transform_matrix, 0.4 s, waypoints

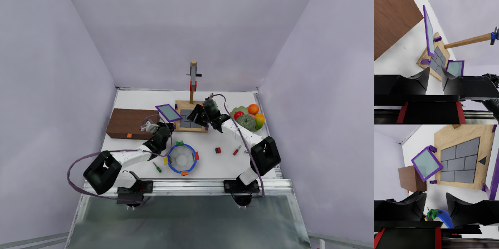R 366 -29 172, 61 48 -64, -4 -78 -62, 60. L 337 118 140, 94 1 -35, 31 -52 80, 34. Camera -132 25 973, 50 -2 -87, -1 -100 2
right matrix: 0.794 -0.036 0.607 0.366 -0.400 -0.784 0.475 -0.029 0.459 -0.620 -0.637 0.172; gripper: 0.060
left matrix: 0.173 0.306 0.936 0.337 0.856 -0.517 0.011 0.118 0.487 0.799 -0.352 0.140; gripper: 0.034

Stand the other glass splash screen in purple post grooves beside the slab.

right matrix: 0.795 -0.035 0.606 0.366 -0.398 -0.783 0.477 -0.029 0.458 -0.621 -0.636 0.172
left matrix: 0.094 0.314 0.945 0.373 0.919 -0.393 0.040 0.120 0.384 0.864 -0.326 0.095
